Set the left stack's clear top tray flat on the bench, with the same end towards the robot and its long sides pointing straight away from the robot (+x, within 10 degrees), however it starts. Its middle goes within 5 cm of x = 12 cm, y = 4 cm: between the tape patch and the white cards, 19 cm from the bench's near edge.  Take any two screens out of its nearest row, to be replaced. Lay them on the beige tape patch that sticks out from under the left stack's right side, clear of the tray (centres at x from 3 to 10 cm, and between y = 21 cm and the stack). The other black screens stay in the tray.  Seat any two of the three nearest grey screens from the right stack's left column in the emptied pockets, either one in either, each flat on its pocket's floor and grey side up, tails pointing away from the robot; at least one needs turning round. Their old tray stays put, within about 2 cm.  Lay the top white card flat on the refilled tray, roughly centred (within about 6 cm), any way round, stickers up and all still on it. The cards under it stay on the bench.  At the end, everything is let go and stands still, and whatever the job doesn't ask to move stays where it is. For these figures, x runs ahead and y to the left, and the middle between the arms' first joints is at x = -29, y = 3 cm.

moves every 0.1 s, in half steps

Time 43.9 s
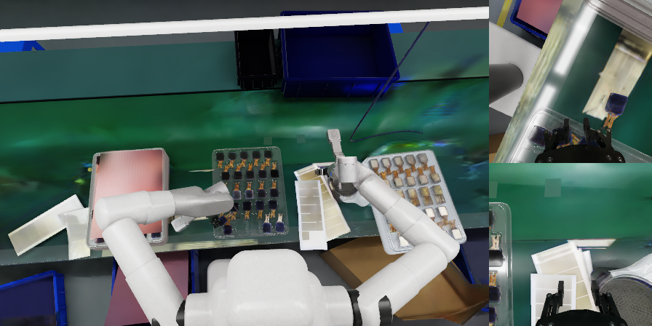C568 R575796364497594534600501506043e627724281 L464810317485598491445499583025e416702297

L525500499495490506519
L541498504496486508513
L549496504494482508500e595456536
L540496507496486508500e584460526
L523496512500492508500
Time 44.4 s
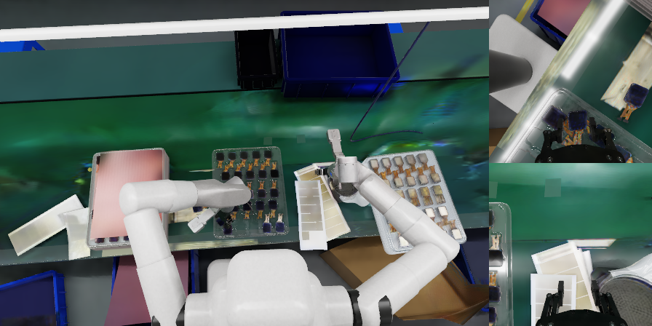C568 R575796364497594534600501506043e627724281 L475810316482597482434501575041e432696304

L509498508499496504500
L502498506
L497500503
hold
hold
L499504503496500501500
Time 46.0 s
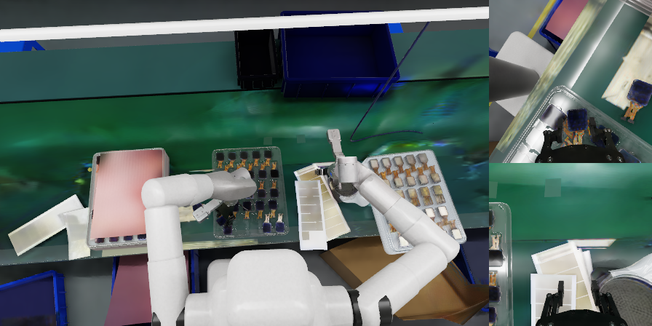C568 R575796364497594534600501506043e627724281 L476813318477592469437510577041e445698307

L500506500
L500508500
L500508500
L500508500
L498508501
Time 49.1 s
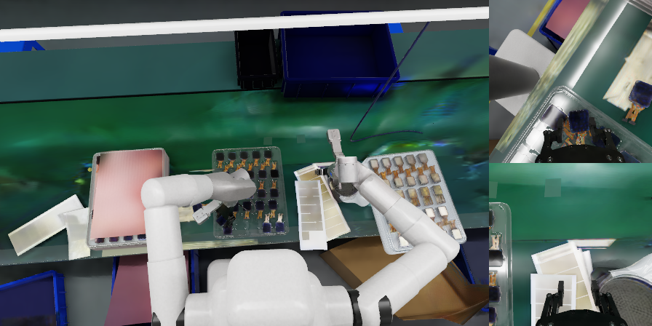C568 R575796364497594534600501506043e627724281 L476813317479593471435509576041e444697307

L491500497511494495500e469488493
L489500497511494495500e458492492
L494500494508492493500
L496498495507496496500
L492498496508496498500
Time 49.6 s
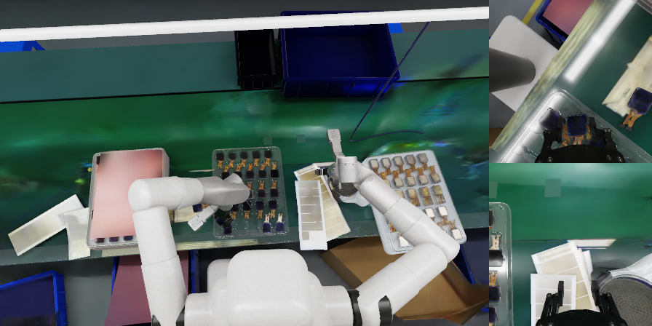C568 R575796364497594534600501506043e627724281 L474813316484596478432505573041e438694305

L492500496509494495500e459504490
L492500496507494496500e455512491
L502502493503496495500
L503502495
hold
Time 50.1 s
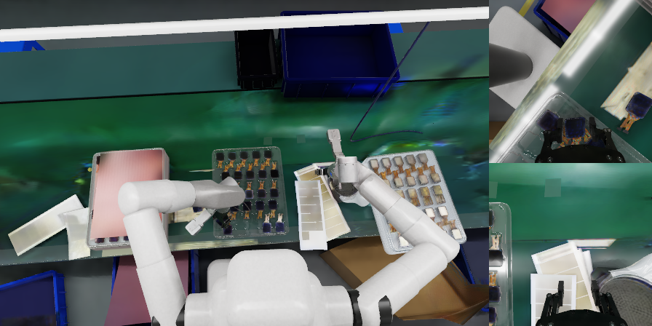C568 R575796364497594534600501506043e627724281 L472813316486597482430503572041e432695303

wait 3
L504502501
L504502501500504500500
L504504501
L502504499
L500506500e490520501
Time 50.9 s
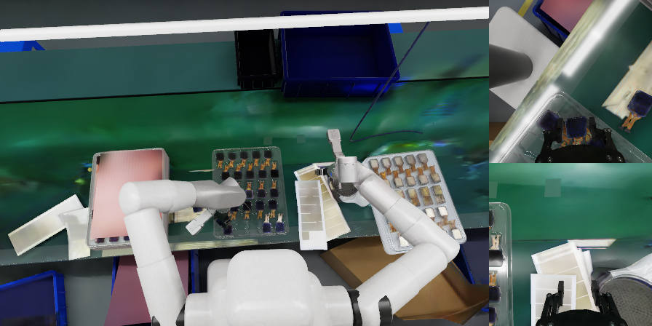C568 R575796364497594534600501506043e627724281 L473814316486597482432503573041e432695303

L500500500
L500500500
L498498501
hold
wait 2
L500492500501502502500
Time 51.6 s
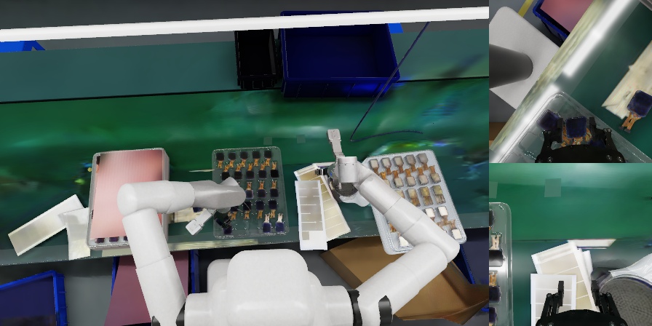C568 R575796364497594534600501506043e627724281 L473814316486597482431504573041e430697303

L500484500
L500486500501514502500
L501492502499526503500
L506496498496536501500
L510500497496540501500
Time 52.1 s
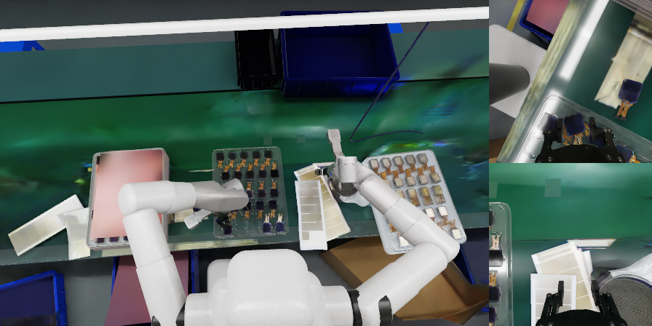C568 R575796364497594534600501506043e627724281 L472811317480597486449502586041e431697304

L509500495494538502500
L508500493494538500500e527488506
L506500494496540501500e540470507
L500496500497542505500
L503496501497552505500
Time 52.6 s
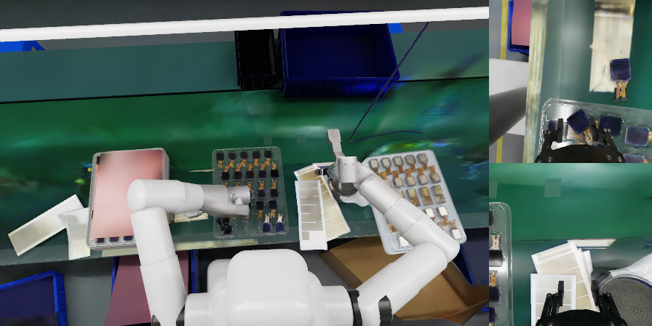C568 R575796364497594534600501506043e627724281 L474811317474596491485505599041e438695305

L504496501497562505500
L504498499498570507500e562456498
L503498501499572509500
L502498499499570509500
L501498502500570508500
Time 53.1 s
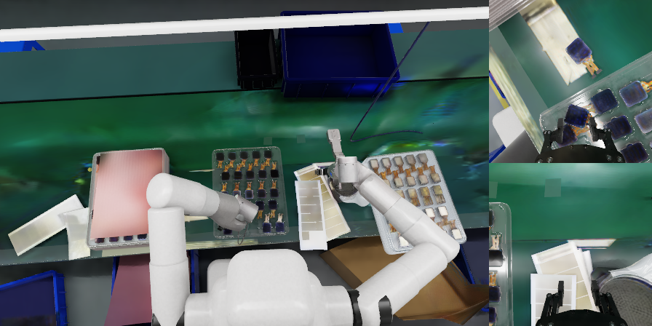C568 R575796364497594534600501506043e627724281 L476812317470595509547507588041e451686304

L500500500500558508500e518490497
L499500498500546508500e504498499
L504502492499530503500
L502500493498520501500
L498498501499508503500
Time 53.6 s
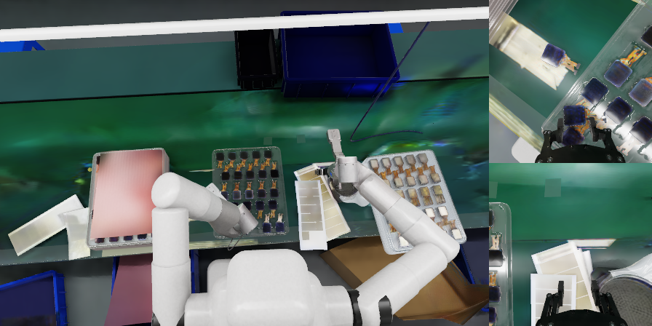C568 R575796364497594534600501506043e627724281 L477812317470594518572510568041e455683303

hold
hold
hold
hold
L498504501500500500505
L497508499500500500505
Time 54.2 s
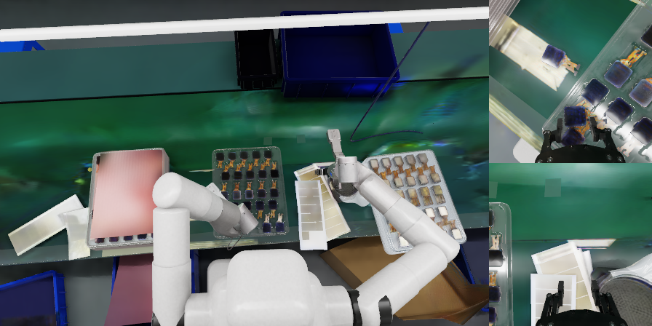C568 R575796364497594534600501506043e627724281 L477812317470594518573510568044e455683303

L499510496
L499510496
L499510498
L499508498
L500508500
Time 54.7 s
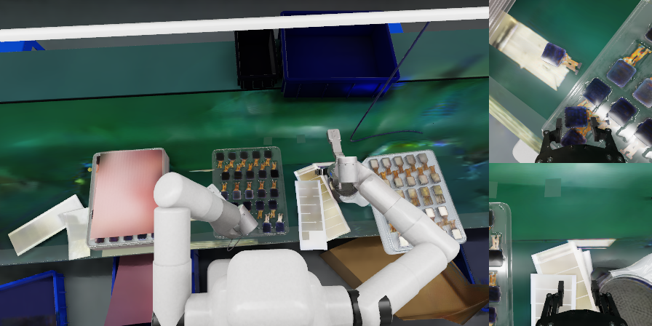C568 R575796364497594534600501506043e627724281 L476814316470594518572510568046e455685304

L500508500e493512504
L500508500e491512505
L501508497
L502506499
L502506499
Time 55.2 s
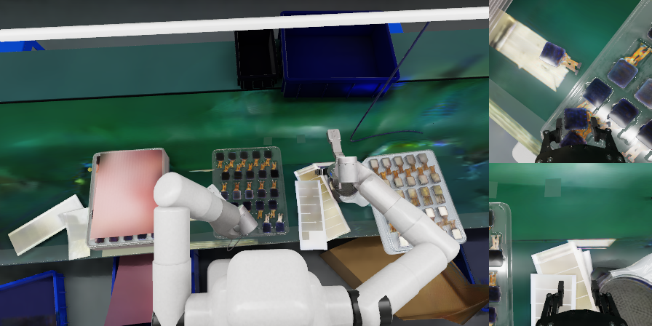C568 R575796364497594534600501506043e627724281 L476815317470594518573510568046e455687305

L502508499
L502508499
L500500500
hold
L500500500
L499498498
L499496498
hold
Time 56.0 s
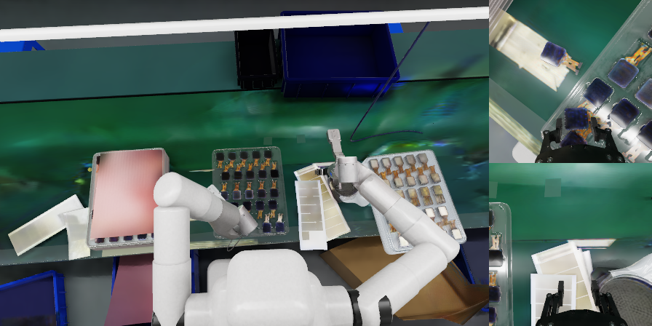C568 R575796364497594534600501506043e627724281 L476815316470593518572510568046e455687305

hold
hold
hold
L502500499500500500481
L502500499500500500481
L500500500500500500487
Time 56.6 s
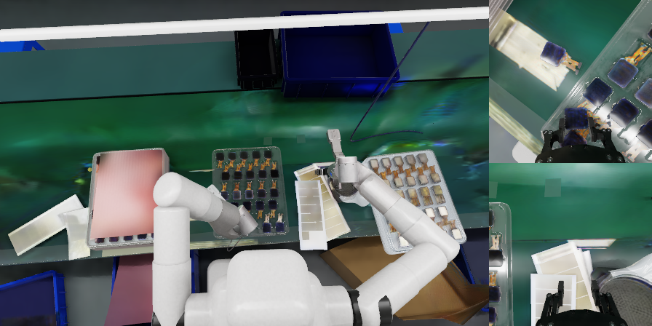C568 R575796364497594534600501506043e627724281 L476815316470594518573510568037e455687304

L500500500500500500490
L500500500500500500491
L500500500500500500491
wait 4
L500492500
L500482500
L498476501
L496472501500498500490
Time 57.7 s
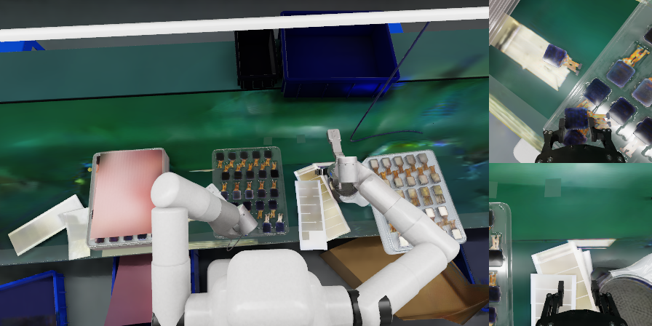C568 R575796364497594534600501506043e627724281 L476812316469593518572510568037e453684303

L480478504502484499490
L465486509506474498490
L435490512508456500490
L410492515509440501490
L398498517511432501490
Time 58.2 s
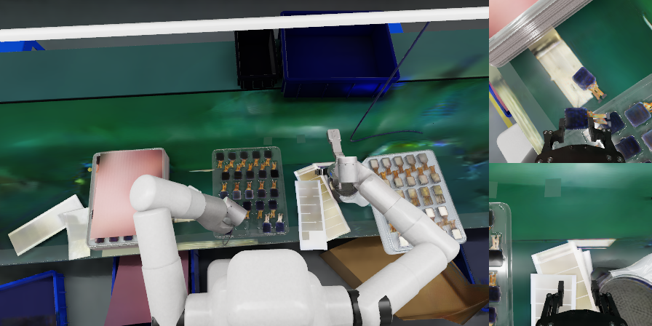C568 R575796364497594534600501506043e627724281 L461808319464592512543505590037e441684302

L397502517511430501490
L406506514509438501490
L419510515507446502490
L442514508504462501490
L458516507503474501490
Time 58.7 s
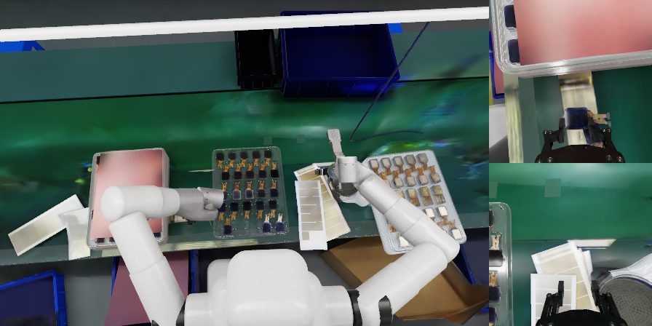C568 R575796364497594534600501506043e627724281 L442809323460592501498498600037e424690299

L479524500500486500490
L492528500e482538502
L497526497e486536502
L500524494
L499514498
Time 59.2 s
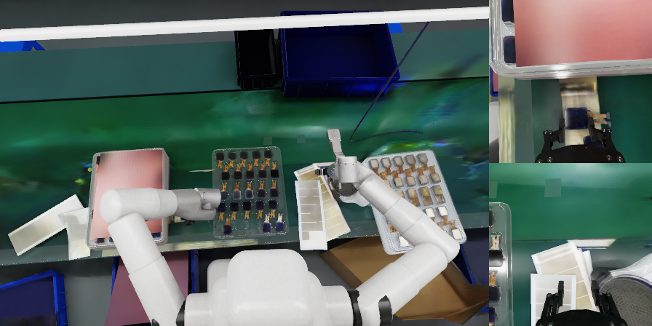C568 R575796364497594534600501506043e627724281 L440815323460592499494498600037e421696299

L499506498
hold
hold
hold
R508498491 L500500500501498502514
R518498484 L500500500501498502510
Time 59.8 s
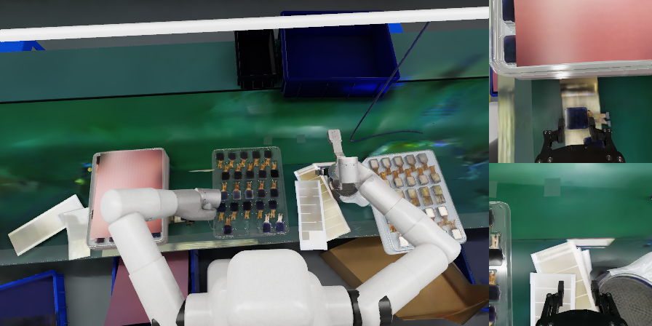C568 R576795363497594534600501506043e628723279 L440815323459591499493498600043e421697299

R541494462 L500500500500500500506
R558492444502500499500
R581490425 L500488500
R594488412502502499500 L498474501
R603486407 L499458503501498496500
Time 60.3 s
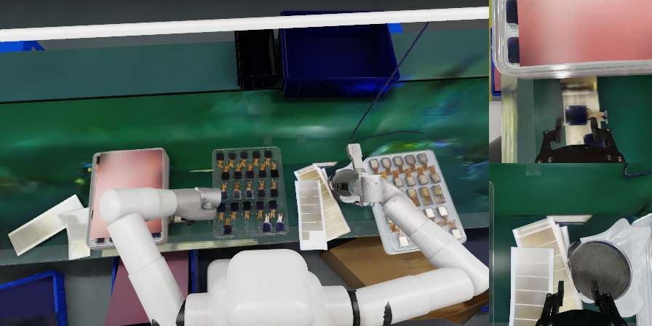C568 R592792347495593536600502507043e637712259 L440812323460592498493499600046e419694297

R603488405501502497500 L497448503501496491500
R603488405 L490428509503488476500
R604488403501502497500 L487414512503480461500
R605492405 L469420520508478464500e402472400
R606498402e467402420 L460434519508482472500e412498406
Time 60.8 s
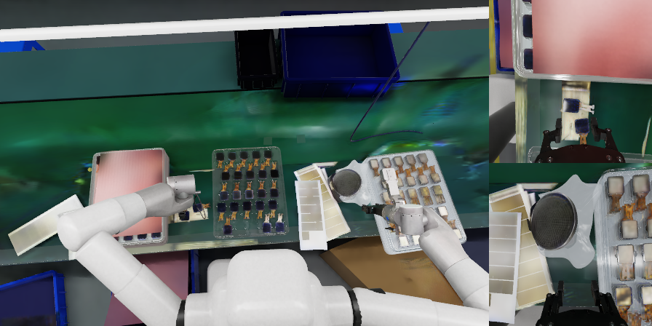C568 R615789325495592539600502508043e637691233 L436795325484599497481500598046e405684282

R604510403497500497500e465414442 L471460509504486480500
R607522400492498494500 L480474510505492488500
R601528408491500497500 L489488505503496495500
R594528419493498498500 L495496504e486516490
R575526433495498497500 Le488520495
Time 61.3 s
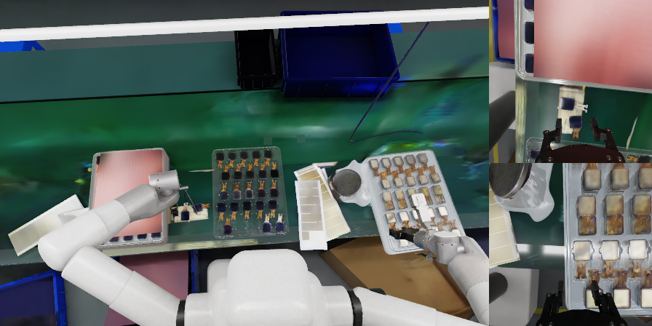C568 R638794304495593536599501512043e631678224 L432790326491600499477499597046e397685273

R563524445495500497500
R537516465
R526510475497500499500
R511504488
R506502494
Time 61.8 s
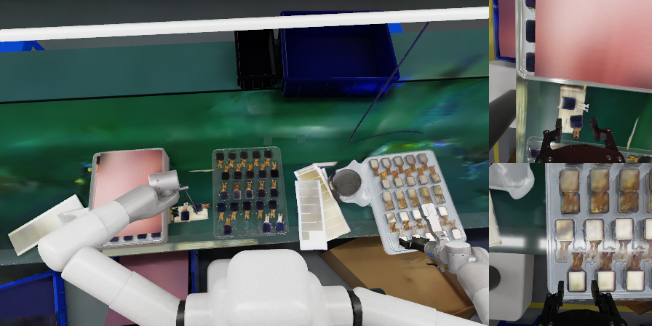C568 R646797298495594534599501512043e631677224 L433790326492600498476500597046e397687273

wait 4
R500504500
R500508500
R500510500
R500510500
R500506500
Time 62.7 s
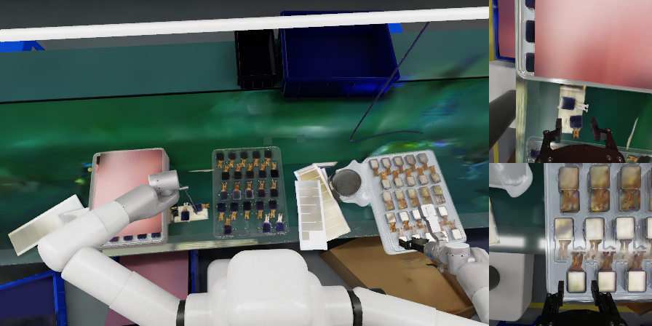C568 R646798297495594534599501512043e631677225 L433790326492600498476500597046e396687273

R500506500
R501508502
R500510500
R498510501
R500506500
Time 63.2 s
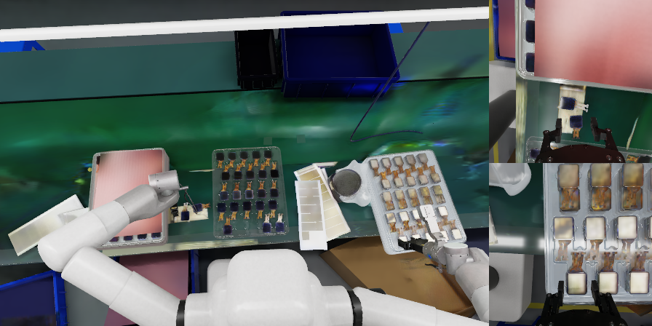C568 R646800297495594534599501512043e632678226 L433790326492600498476500597046e396687273

R500506500
R500506500
R498508501
R501508502
R500508500
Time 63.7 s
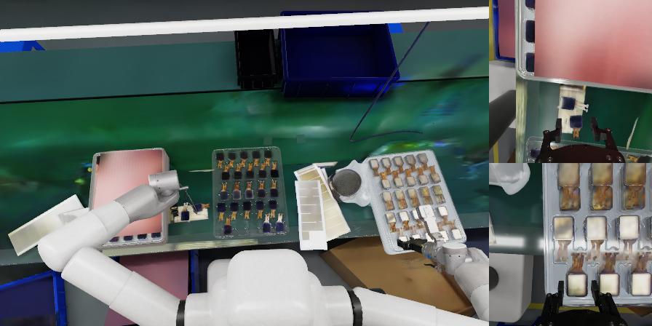C568 R646801297495594534599501512043e632679226 L433790326492600498476500597046e396687273

R500506500
R498506501
R500506500
R500508500
R500508500
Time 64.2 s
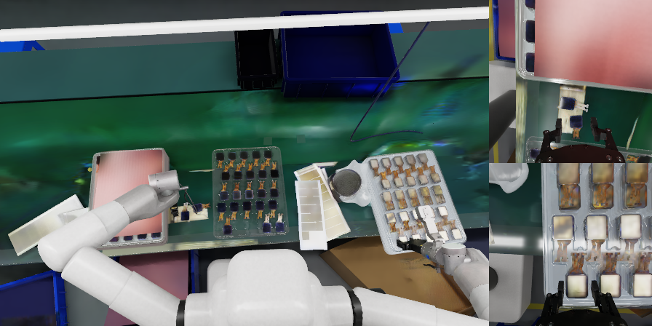C568 R646803297495594534599501512043e633680227 L433790326492600498476500597046e396687273

R498508501
R500500500
R500500500
hold
hold
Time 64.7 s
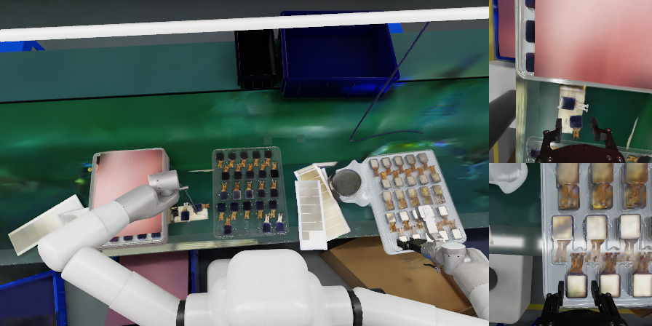C568 R646803298495594534599500512042e633680227 L433790326492600498476500597046e396687273

hold
R500502500500500500480
R500500500500500500480
R498500501500500500487
R498500501500500500490
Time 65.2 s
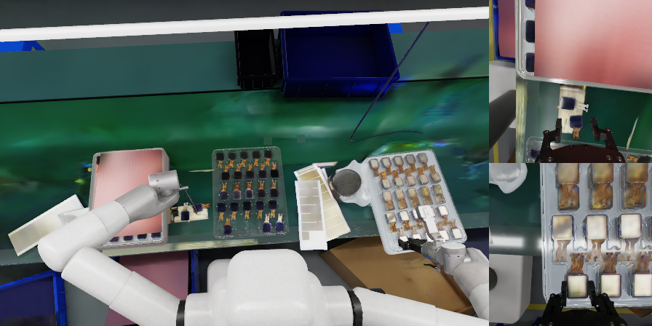C568 R646803298495594534599500512033e633679227 L433790326492600498476500597046e396687273

R498500501500500500490
R498500501500500500490
R498488501
R500476500
R497462505
R492456509
R467464529504500501490
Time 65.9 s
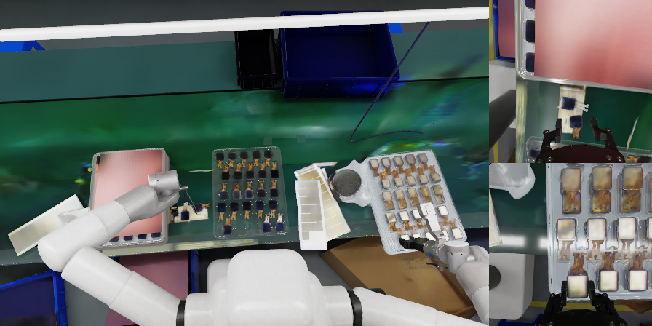C568 R644796298495594534599500512033e631677225 L433790326492600498476500597046e396687273

R447474546
R417478563505500503490
R400478577508500504490
R388480579508498506490
R386482577506496505490
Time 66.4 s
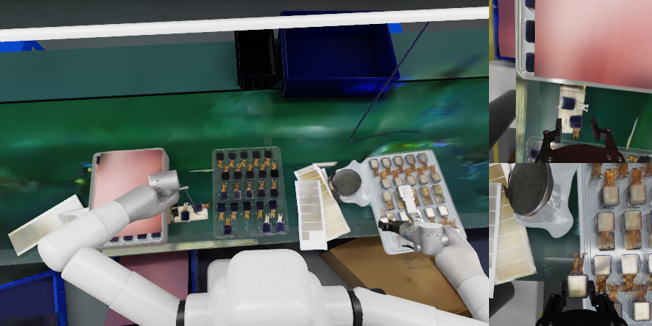C568 R623791314495593537599502510033e634683227 L433790326492600498476500597046e396687273

R380488571506496505490
R374492566508496504490
R369500551506496505490
R365504544504494505490
R362512534502494506490
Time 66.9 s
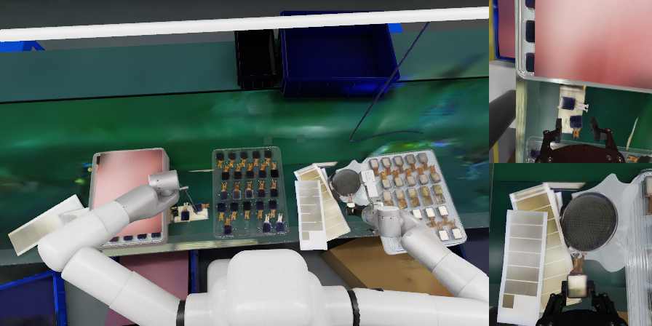C568 R594792327493592540599503511033e639698242 L433790326492600498476500597046e396687273

R360516527504494505490
R357518519502494506490
R358520515502494506490
R358522508501496504490
R356526496e443624593
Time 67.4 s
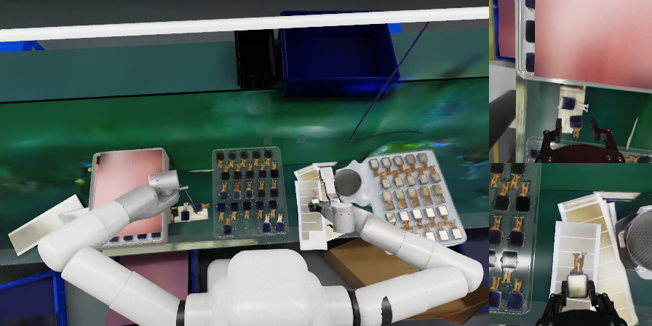C568 R561797331492591541599503512033e634721266 L433790326492600498476500597046e396687273

R359526485497498503490e429622583
R364534473495500504490
R377532467494500502490
R391526465494502502490
R411514475499500496490
